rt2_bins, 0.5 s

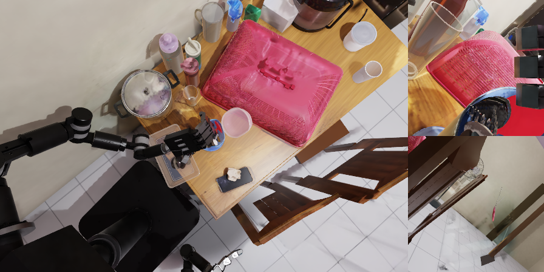R 342 -470 185, 93 -1 -35, 2 100 1, 114, tips -112 -40 144, -162 -174 130, -136 -195 131, -110 -214 123. L 611 56 174, 62 28 -73, 74 11 66, 58, tips -111 60 135, -118 125 134, -95 145 134, -71 164 127. Camera 507 -60 1286, 8 8 -99, 69 -72 0

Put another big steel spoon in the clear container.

0 128 128 128 128 128 128 0 128 128 128 128 128 128 128 128 128 128 128 128 130 123 129 133 114 125 128 128 128 128 128 128 128 128 128 128 128 128 128
